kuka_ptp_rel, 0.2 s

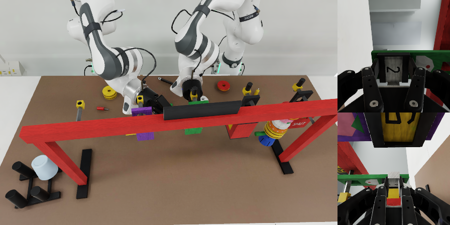R joints 18 13 10 -111 147 144 -64, 663 7 288, 69 72 -3, -2 -1 -100, 21. L joints -64 9 25 -118 128 134 -53, 662 73 289, 100 0 -1, 1 -2 100, 52. Camera 1047 -42 876, -58 3 -81, 3 100 2

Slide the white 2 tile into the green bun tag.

R: PTP_REL {A1 -0.09, A2 -0.04, A3 0.07, A4 -0.06, A5 0.11, A6 -0.03, A7 -0.03}
R: GRIP(5.3)
L: PTP_REL {A1 -0.02, A2 -0.02, A3 0.05, A4 -0.03, A5 0.04, A6 0.01, A7 -0.03}
L: GRIP(10.9)
